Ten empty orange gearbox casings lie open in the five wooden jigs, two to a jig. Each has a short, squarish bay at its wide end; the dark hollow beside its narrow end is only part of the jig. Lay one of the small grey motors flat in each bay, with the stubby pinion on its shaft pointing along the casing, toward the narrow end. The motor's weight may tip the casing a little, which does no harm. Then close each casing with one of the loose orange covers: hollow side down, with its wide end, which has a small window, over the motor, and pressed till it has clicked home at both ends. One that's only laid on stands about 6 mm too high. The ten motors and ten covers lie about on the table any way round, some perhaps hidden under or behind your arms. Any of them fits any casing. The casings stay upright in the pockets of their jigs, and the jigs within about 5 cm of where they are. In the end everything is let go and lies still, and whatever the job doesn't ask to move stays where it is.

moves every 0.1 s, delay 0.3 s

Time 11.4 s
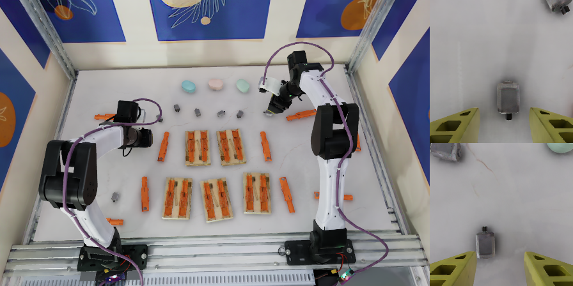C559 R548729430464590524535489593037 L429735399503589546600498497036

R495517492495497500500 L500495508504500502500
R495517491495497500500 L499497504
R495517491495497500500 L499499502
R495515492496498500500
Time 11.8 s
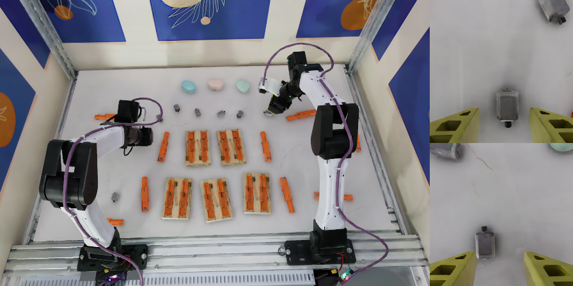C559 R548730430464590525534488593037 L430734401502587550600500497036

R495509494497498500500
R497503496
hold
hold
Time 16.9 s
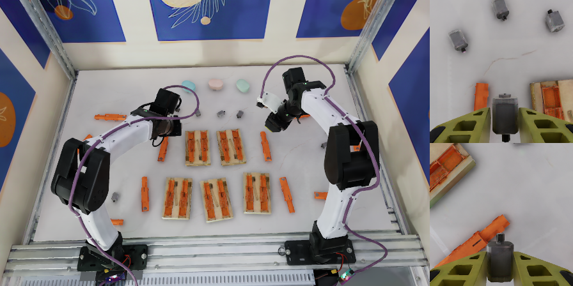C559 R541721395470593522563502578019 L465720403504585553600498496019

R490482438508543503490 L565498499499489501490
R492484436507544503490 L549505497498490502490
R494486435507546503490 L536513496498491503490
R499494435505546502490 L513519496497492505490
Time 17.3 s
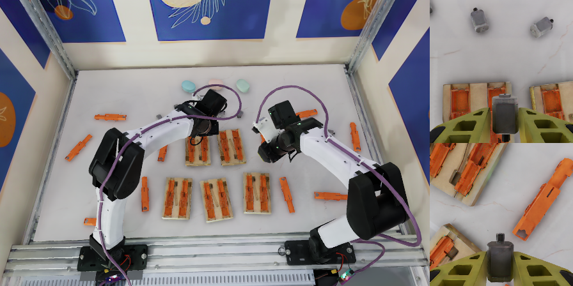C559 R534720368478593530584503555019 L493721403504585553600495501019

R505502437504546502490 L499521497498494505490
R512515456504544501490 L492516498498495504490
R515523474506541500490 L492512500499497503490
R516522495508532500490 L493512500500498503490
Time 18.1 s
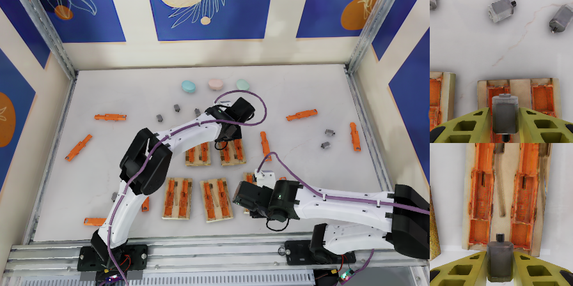C559 R530729333497593537600503499019 L503730401499586551600496508019

R498500511508503501490 L497502503
R498496510508502500490 L497501503
R499494510508502500490 L497501503
R500494510507501499490 L498501503
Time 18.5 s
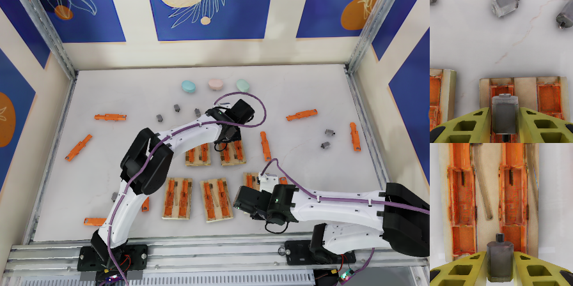C559 R530733334498593538600505493019 L503731401498586551600497509019

R500493509507501499490 L498501503
R501493509507501499490 L499499502
R501494508506501499490 L500496502
R501495506505501499490 L501495502
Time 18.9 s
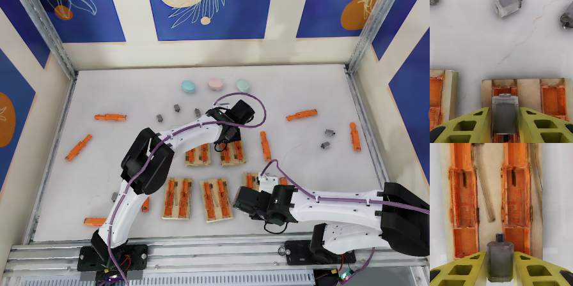C559 R530733334497592539600506493019 L502732401496586551600499510019

R500496504503500500490 L501496501
R499497502
R499498501 L498501498
R498498501 L498501498
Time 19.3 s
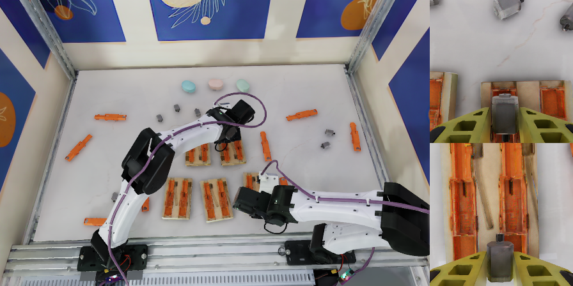C559 R530732336499590543600505492019 L503731402497585552600498510019

R498498500 L498501498
R498498500 L498501498
R498498500 L499501498
R498498500 L499501498
R498498500 L499501498
R498498500 L499501499
R498498500
R498498500
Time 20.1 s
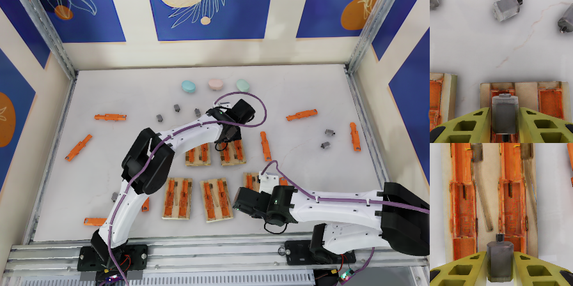C559 R531732336499590544600505492019 L503731402497585552600498510019

R502499501501498500490 L500500502501500499490
R506499501501497500490 L500500504
R507500501 L501500503
R508504499500498497490 L502502502
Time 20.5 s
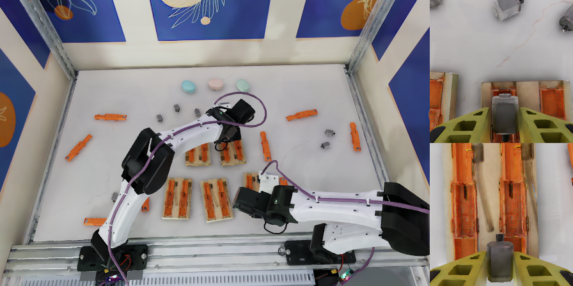C559 R530731336499590544600505492019 L502731402496586552600498510019

R509509498498499495490 L502503502
R511513497498499493490 L502506502500500499490
R512515497497499492490 L501509501
R513517497497500491490 L501511501499500500490
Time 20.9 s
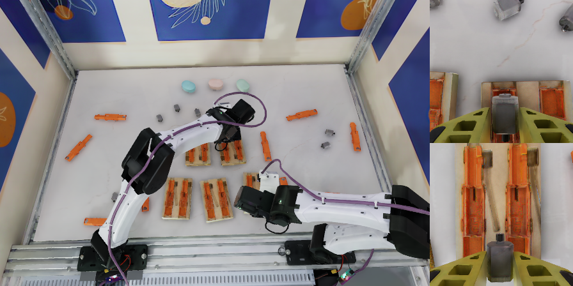C559 R530729337495589545600508495019 L502731402496586552600498510019

R513518497496500490490 L501514500
R512516497497500492490 L501513501
R511513497497500493490 L501511501
R510510498498500495490 L502508501
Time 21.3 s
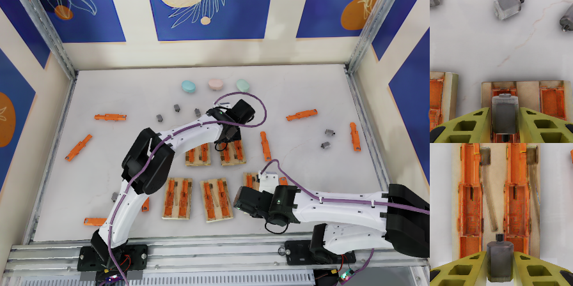C559 R530731336498590544600504496019 L502732402496586551600499510019

R510510498498500495490 L502507501
R510510498498500495490 L502507501
R510510498498500495490 L502507501
R510510497498500495490 L502507501
R508508498499500497490 L501506501
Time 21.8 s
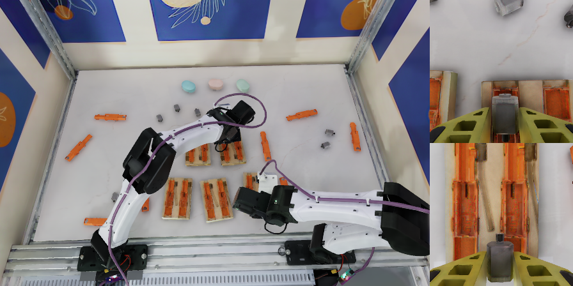C559 R530732336499590544600503496019 L502733402496586551600499510019

R504504499 L502503501
hold
hold
hold
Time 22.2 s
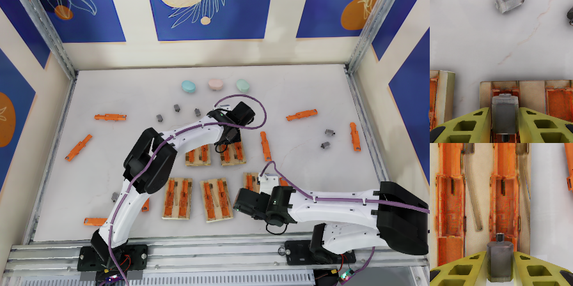C559 R533734336503591542600498496019 L502734402496586551600499510019

hold
R500500500500500500519 L500501499499500501518
R500500500500500500519 L500501499499500501518
R500500500500500500514 L500501499499500500513
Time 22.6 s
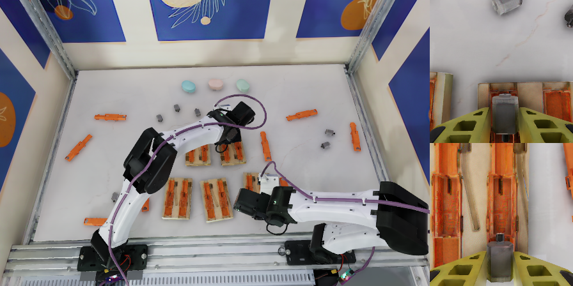C559 R533734336503591542600499496019 L503734402496586551600498510019

hold
hold
hold
R498495501501500503500 L500494500500500500500
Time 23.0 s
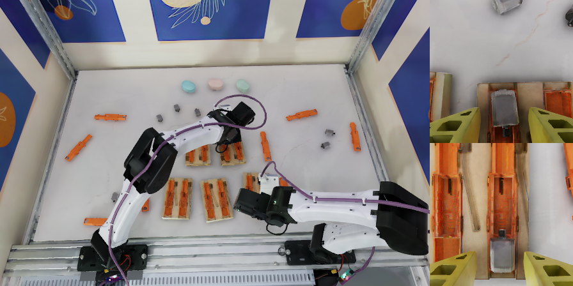C559 R533734336503591542600499496036 L503734402496586551599499510035

R495489501502500506500 L501489500501500499500
R495478501502500506500 L501477500
R496469501502500505500 L501466501
R507461511501510502500 L489457511501499499500
R518456520500519501500 L476454520501497499500
R539466537499531499500 L452463533501495500500
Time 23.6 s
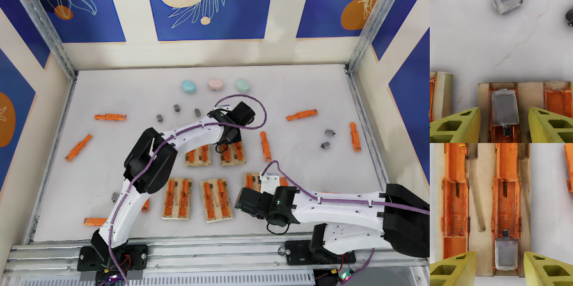C559 R532731336499590544600504496036 L503733402496586551599499510035

R555478546498538498500 L436469543500495501500
R564488552497542498500 L429473549501496501500
R562493554497541498500 L430472551502497501500
R557494557498539499500 L439475550503499500500
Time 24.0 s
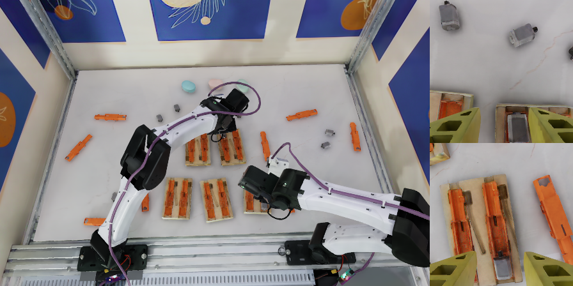C559 R541721348510589544594506467036 L492728412492587550598498518035

R553494561499539500500 L445481548502501501500
R551493565501540501500 L458501537500502502500
R552493567502542502500 L467519526498503503500
R555494565503544501500 L484525511497504502500
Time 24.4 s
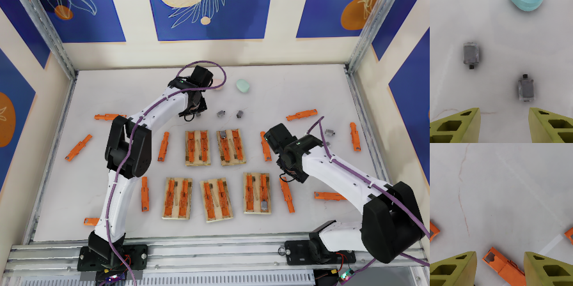C559 R565721366532590528567499425036 L467722430488585551596497528035

R557495561501545501500 L498519507500505501500
R555500553499544500500 L507511505502505500500
R552504546497543500500 L508508505503505499500
R539516528495538500500 L508506505503504499500
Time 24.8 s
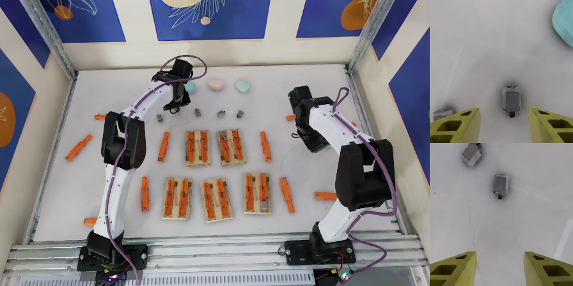C559 R581720388539591516532503405036 L456729435484587546595501531035

R528525513494534500500 L507506504503504500500
R513527495493523500500 L507503505503504500500
R504524490494515500500 L507501504503504500500
R498517489495508500500 L507499504503504500500
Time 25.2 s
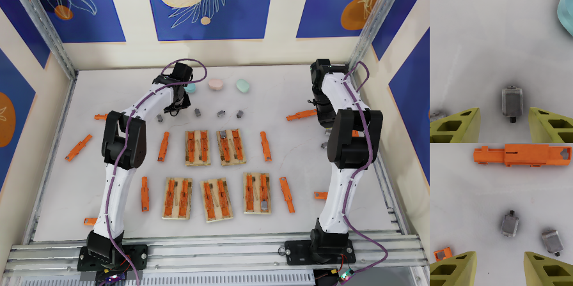C559 R600725409541591500487506401036 L457733435485587546595501530035

R497515491496505500500 L506498503503504500500
R497517491495504500500 L506498503502504500500
R497518491495503500500 L506497503502504500500
R497515494496502500500 L506495503502503500500
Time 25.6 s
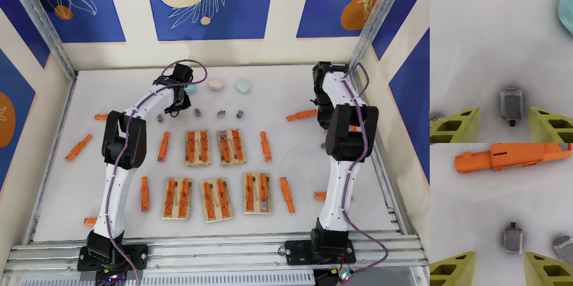C559 R601729408540591494477504403036 L457734435485587547595500530035

R497512495497502500500 L505496502502502500500
R498510496497502500500 L504497501
R498510495497502500500 L503497500
R497510495496501500500 L501497500
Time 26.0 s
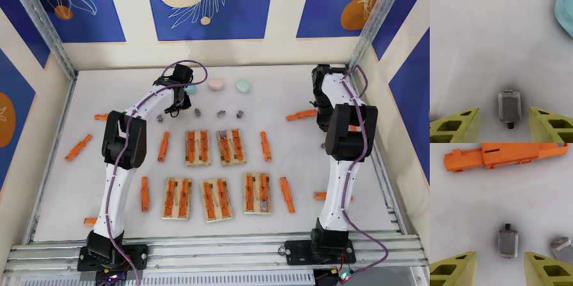C559 R601731407540591493476503403036 L457734436486587548596500527035

R498509495497501500500 L499497500
R499506496 L499497500
R500502496 L499498500
L499498500
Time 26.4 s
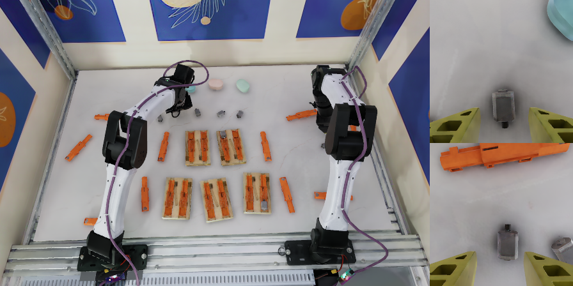C559 R601733407540591491474502403036 L458734436487586548596500526035

L499498500
L499498500
L499498500
L499498500
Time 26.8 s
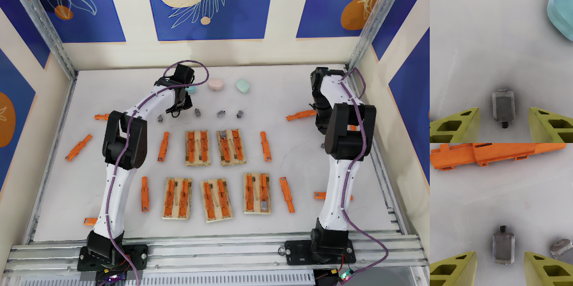C559 R601734406540591490474501404036 L458734436487586548596500526035

L499498500
L499498500
L499498500
L499498500
L499498500
R500502499 L500502501
R500506499 L500506501
R501508500 L500509502
R501507503 L499511502
R501507505 L500512502
R501508506 L500515502
R501509506 L500516502
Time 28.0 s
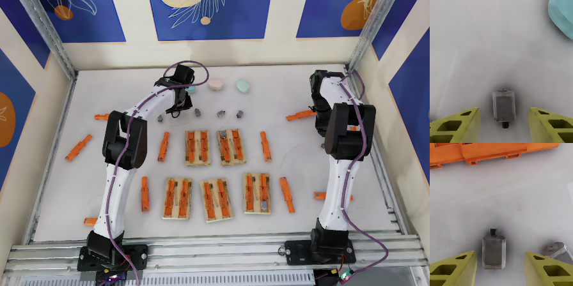C559 R601736404540591488474498404036 L458734436487586548596500526035

R501507507 L500514502
R500506506 L500513502
R500504506 L500511502
R500504505 L500511502
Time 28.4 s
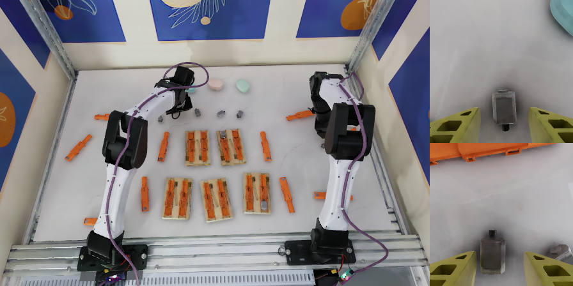C559 R601738404540591488474499404036 L458736436487586549596500526035

R501504504 L500511502
R501504504 L499511501
R501504504 L499511501
R500503503 L499511500
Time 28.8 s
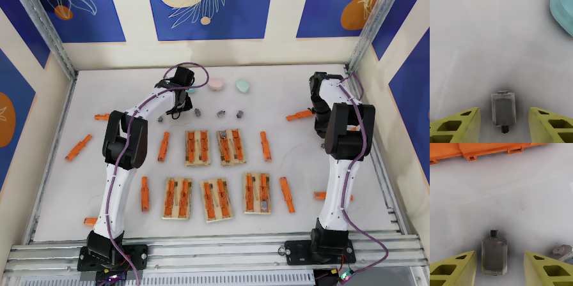C559 R601738405540591489474500404036 L458736436487586549596499526035

R500502502 L499510499
L499506499
hold
hold
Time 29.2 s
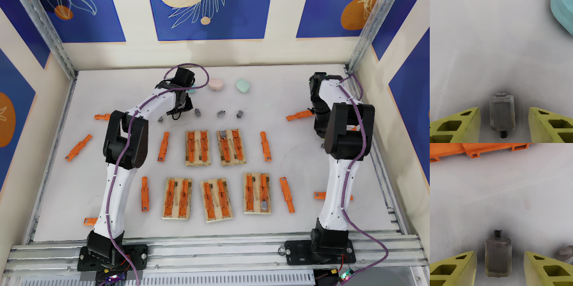C559 R601739405540591489474500404036 L459738437487586549596500526035

hold
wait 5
R500499501500500500474 L500499500500500500474
R500499501500500500474 L500499500500500500474
R500499501500500500486 L500499500500500500486
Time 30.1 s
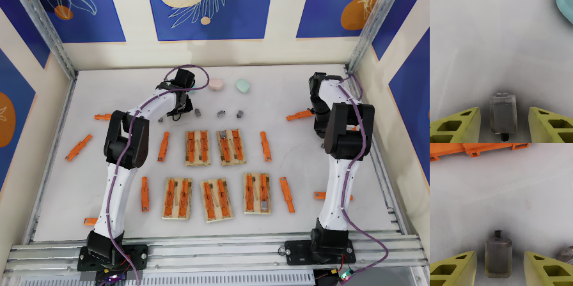C559 R601739405540591490474500404036 L458739436487586549596500526035

R500499500500500500492 L500499500500500500491
R500499500500500500492 L500499500500500500491
R500499500500500500492 L500499500500500500491
R500492500 L500493500
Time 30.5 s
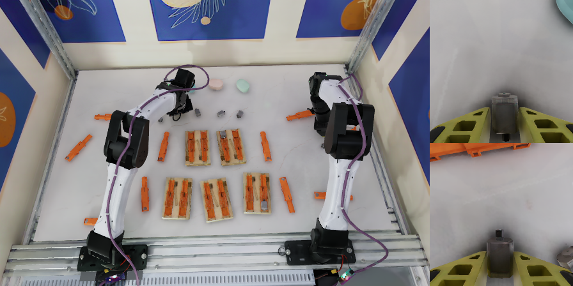C559 R601739406540591490474501404019 L458739436487586549596500526019

R500485500 L500486500
R500472498499498500490 L500472500
R500461495498497500490 L500457500500501500490
R491448485498487500490 L506444488501505500490
R483436477498478499490 L511438473501509500490
R463440459499468499490 L520445446500513500490
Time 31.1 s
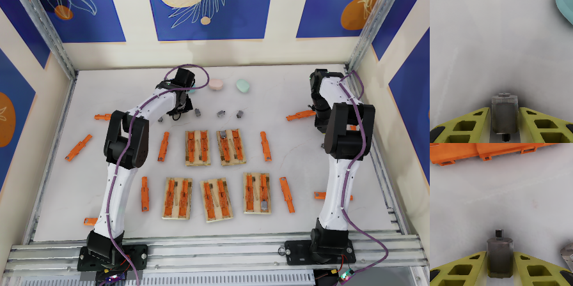C559 R601735408540591491474502403019 L459736437487587548596500526019

R446449448500461499490 L532449429502517499490
R435470442501457500490 L539463425503518498490
R434484449503457500490 L542475434506518496490
R436492453505458501490 L533492456507514495490
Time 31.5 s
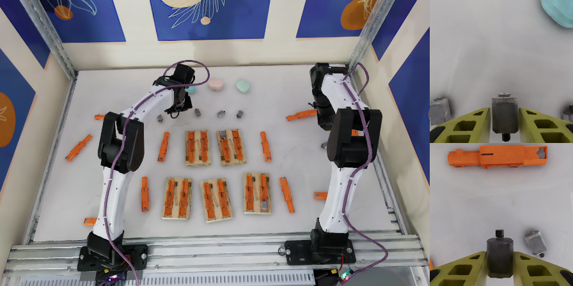C559 R595722400541591497493500400019 L460728427487588547598503521019

R436494454506459502490 L524504471507512495490
R435494453506459503490 L516504491507508495490
R435494452506460503490 L512500502507505494490
R435496450504461504490 L512491509508504494490
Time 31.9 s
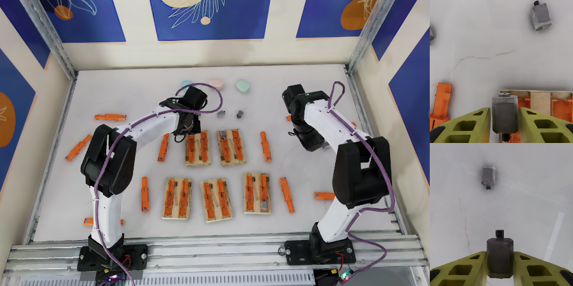C559 R571717377539591515543497410019 L470729402495589546600504504019

R436498447503462504490 L512491508508503495490
R437499444502462504490 L509493505506503496490
R439500441501463503490 L508494503504503497490
R446508444501466503490 L508492502503503497490
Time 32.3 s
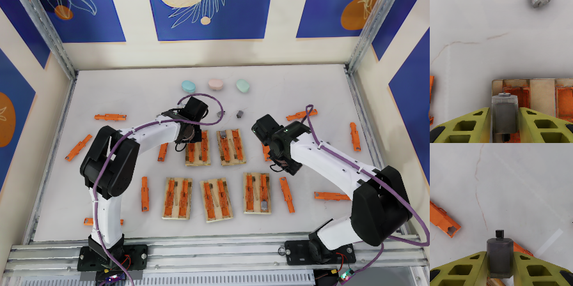C559 R548716361527591533578500437019 L471733402498587549600502502019

R453516448500470502490 L507491502503503498490
R469528463500476503490 L507492501503503498490
R476535477501479504490 L506492501502503498490
R486536489500487504490 L506492500502503498490
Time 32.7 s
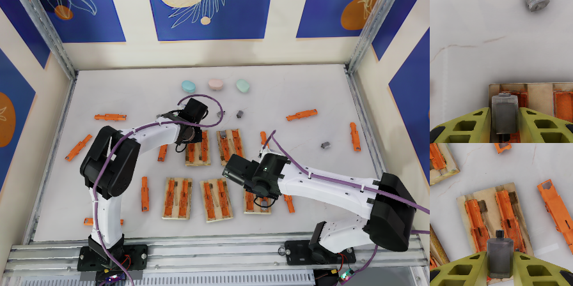C559 R527718342510591541597499477019 L471733403498587550600501502019

R488530495500491505490 L506492500502503498490
R488521498500494506490 L506492500502503498490
R490517498500496506490 L505492500502502499490
R492514497500497505490 L504492501
